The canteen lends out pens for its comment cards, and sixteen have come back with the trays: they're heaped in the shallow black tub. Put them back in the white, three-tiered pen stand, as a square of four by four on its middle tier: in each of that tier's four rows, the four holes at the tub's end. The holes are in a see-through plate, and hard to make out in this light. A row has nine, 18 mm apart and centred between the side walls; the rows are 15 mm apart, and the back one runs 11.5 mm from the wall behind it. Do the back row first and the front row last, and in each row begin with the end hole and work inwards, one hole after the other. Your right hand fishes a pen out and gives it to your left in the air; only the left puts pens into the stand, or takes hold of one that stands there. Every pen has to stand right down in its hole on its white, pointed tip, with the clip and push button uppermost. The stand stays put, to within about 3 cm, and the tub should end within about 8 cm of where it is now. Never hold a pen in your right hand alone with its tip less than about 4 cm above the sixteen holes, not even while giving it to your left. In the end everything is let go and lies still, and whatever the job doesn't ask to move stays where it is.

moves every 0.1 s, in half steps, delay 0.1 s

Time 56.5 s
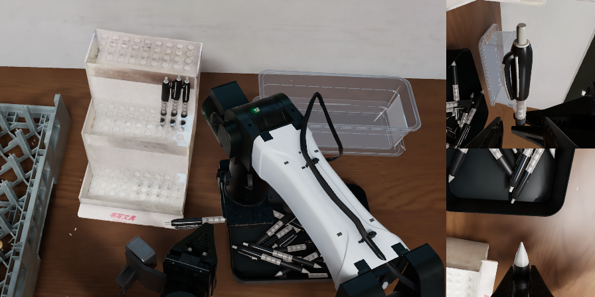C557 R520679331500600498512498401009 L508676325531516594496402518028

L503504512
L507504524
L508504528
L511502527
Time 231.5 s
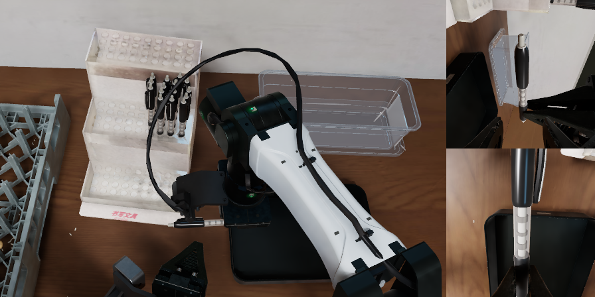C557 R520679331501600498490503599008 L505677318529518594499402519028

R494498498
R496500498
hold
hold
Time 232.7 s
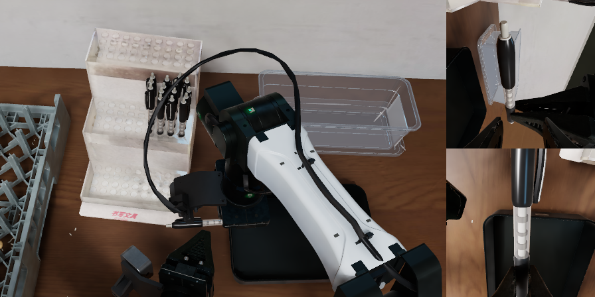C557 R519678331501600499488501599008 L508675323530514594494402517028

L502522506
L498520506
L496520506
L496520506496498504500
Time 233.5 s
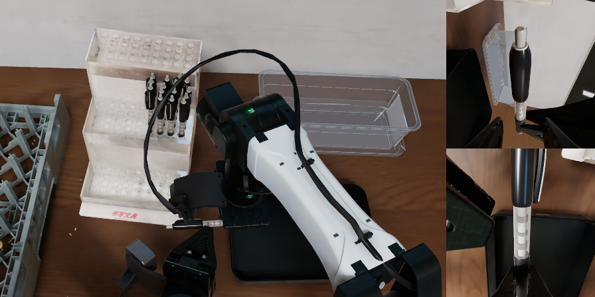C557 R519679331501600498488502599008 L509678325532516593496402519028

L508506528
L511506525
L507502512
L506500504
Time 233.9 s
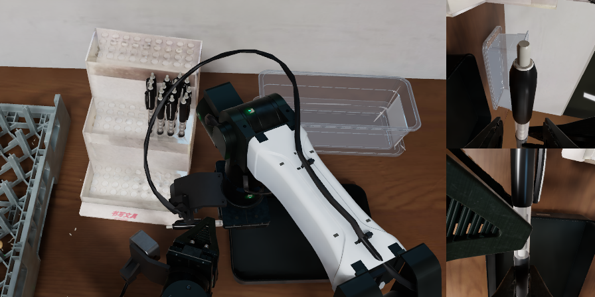C557 R519679331501600498488502599008 L509679329531517594495402519028

hold
hold
L502498502502500500472
L502498502502500500472
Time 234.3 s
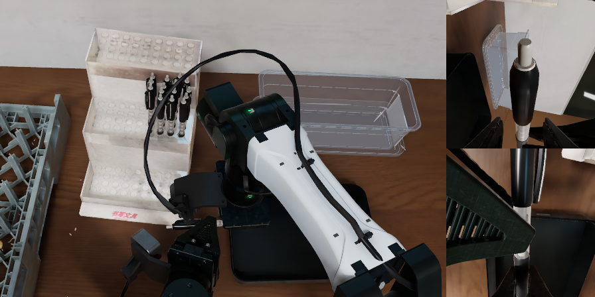C557 R519679331501600498488502599008 L510680329531517593496402520019

L502496502502500500491
L500496500500500500492
L500496500500500500492
L500496500
hold
R500500500498500500516
R500500500498500500516 L500496500
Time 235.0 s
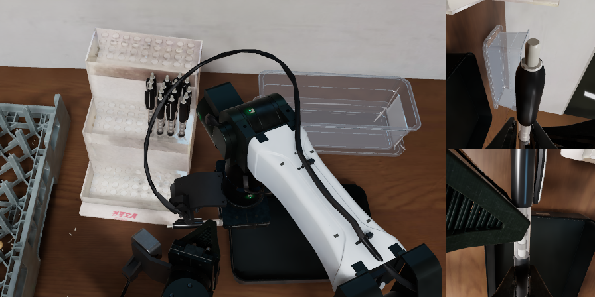C557 R519679331501600499488501599011 L510680330532517593496402519009

R498500502498500500513
hold
R498500504
R498500504
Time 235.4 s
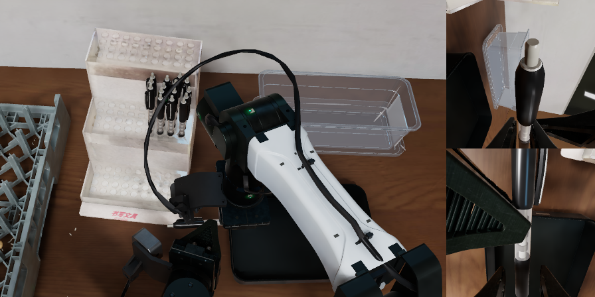C557 R519679331501600499488501599023 L510680330532517593496402519009

R498488502504500502500
R498476500508500504500
R512458493512500507500 L488498497
R527440485517500511500 L476496493
R564440469517500511500 L450488495505504516492
R595458455512498507500 L428486498506510532492
R613484452506498502500 L419472514514520567492
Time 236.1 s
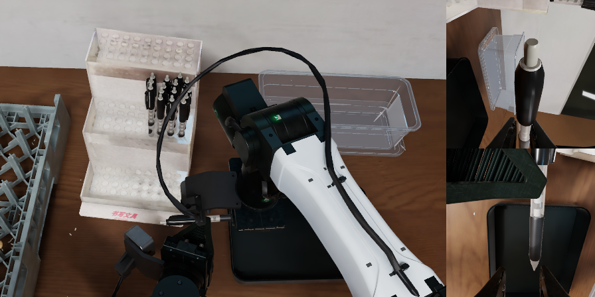C557 R527669327497600508490492599023 L504676331531517594500402517009

R613500452502494502500 L425458522523532591492
R588506461500492502500 L438448527532544612492
R562506469500490502500 L451450525537554624492
R531506482498490502500 L460444530543560629492
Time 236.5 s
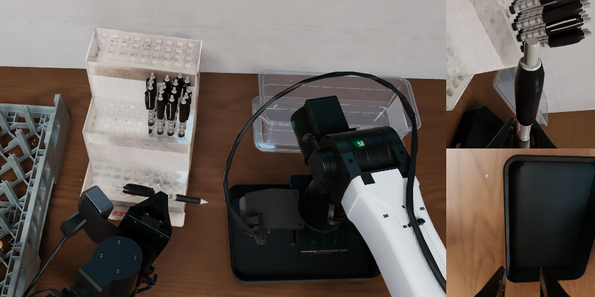C557 R543668321497600509491491599023 L487670337532526591549413508009

R513508489498492502500 L468426534551568627492
R505508490498494502500 L470416536555572625492
R505508490 L468416538557574623492
R505508490 L475418551554568605492
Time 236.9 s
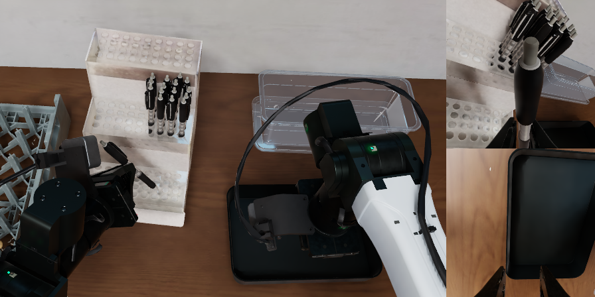C557 R544668320497600509488491599023 L477661344539533586586453480009

R504506492 L483420561549560587492
R504504494 L512452573533546558492
L534490578518532537492
L552524571507520520492
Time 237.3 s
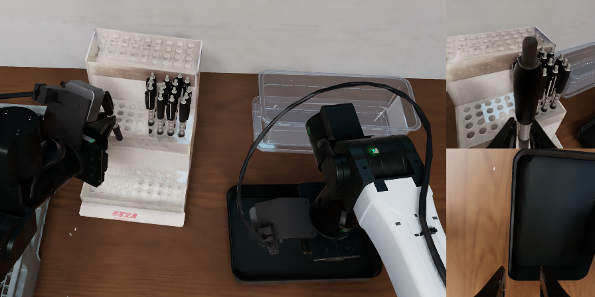C557 R545669319496600508487492599023 L473647355547532583588496452009

L559540563501512510492
L551534549502508504492
L546526537
L527514523
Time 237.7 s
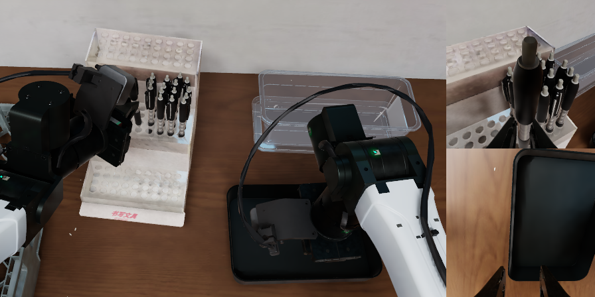C557 R545669319496600508487492599023 L479652365550533580584501446009

L517508515
L513506511
L511508511
L511508511
L513508511
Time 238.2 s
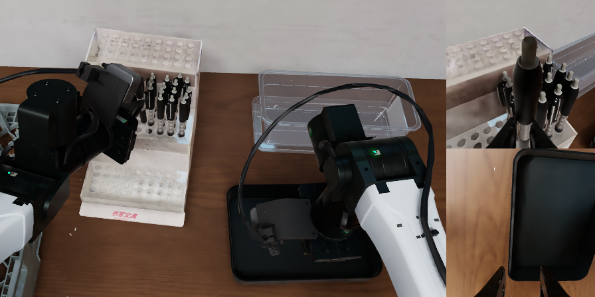C557 R545669319496600508487492599023 L481652366551533580584502446009

L510510507
L506506504
hold
hold
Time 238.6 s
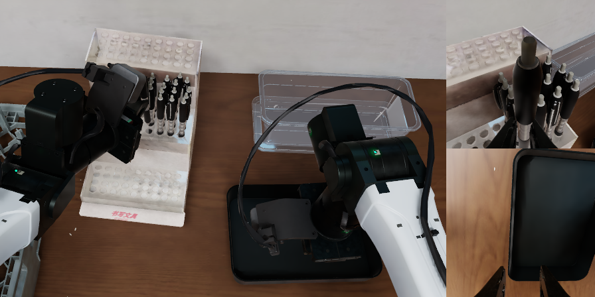C557 R545669319496600508487492599023 L482654367551533579584502446009

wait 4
L502508502498500502492
L502514502
L502530504494500502492
L502542506490500503492
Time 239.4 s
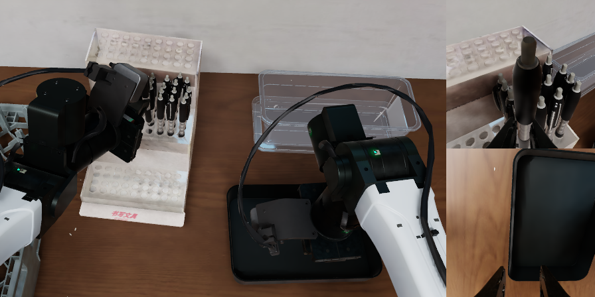C557 R545669319496600508487492599023 L482654367551534579584502446009

L502558508486500503492
L502564508484500503492
L502564506486500503492
L502560504486500503492
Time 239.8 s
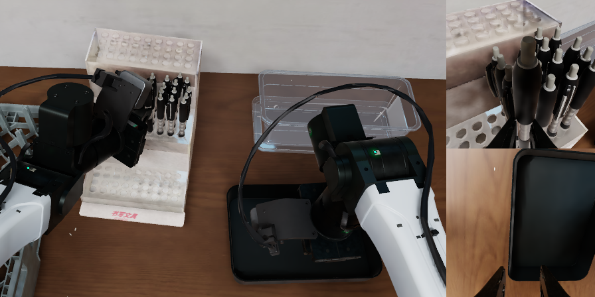C557 R545669319496600508487492599023 L483664369550540577584500446009

L500548502488500503492
L500534502492500502492
L498516500
L498510498
